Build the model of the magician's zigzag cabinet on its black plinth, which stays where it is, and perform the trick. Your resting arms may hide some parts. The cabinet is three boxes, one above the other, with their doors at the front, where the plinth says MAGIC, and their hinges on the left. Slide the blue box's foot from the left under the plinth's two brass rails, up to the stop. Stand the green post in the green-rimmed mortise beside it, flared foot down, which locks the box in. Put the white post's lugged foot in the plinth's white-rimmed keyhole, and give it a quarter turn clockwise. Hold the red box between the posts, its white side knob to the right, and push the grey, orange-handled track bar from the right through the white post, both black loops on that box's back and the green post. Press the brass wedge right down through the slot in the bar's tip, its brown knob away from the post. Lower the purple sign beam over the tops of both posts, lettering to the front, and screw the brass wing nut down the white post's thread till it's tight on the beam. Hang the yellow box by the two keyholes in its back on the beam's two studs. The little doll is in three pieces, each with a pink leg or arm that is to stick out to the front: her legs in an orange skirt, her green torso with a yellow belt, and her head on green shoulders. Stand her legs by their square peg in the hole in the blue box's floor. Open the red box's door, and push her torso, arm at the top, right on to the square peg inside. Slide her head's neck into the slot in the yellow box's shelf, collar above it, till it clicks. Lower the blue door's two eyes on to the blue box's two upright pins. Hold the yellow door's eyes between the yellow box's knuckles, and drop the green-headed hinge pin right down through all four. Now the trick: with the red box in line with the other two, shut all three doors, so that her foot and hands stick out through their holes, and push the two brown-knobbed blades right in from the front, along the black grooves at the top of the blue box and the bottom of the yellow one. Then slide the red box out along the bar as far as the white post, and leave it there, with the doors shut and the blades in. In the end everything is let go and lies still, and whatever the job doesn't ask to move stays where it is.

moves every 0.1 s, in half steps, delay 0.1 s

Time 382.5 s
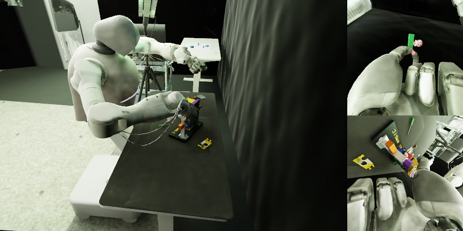C532 R515652496481580557405471509094e432610419 L543599554512486402563577497008e446592644

L500496496508504494494e505502496
L498498496505502496494e502500499
Le502500499
hold
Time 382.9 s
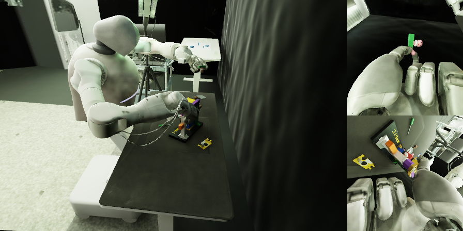C532 R515652496481580557405471509094e432610419 L542599553509491401566575499008e447592643

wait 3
L502502499e502500499
L502504499504502498494e503502497
L501504497507502495494e505504496
L505510496508504492494e507506495
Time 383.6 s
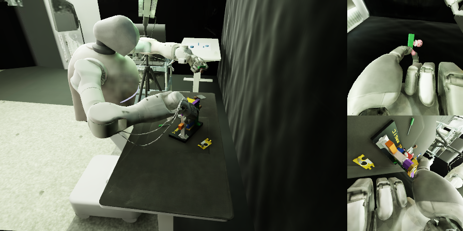C532 R515652496481580557405471509094e432610419 L543599553508493401567574500008e447593642

L507514497511506491494e509508492
L507518495515506489494e509510492
L508524494517506488494e510510489
L511528495520508487494e513512485
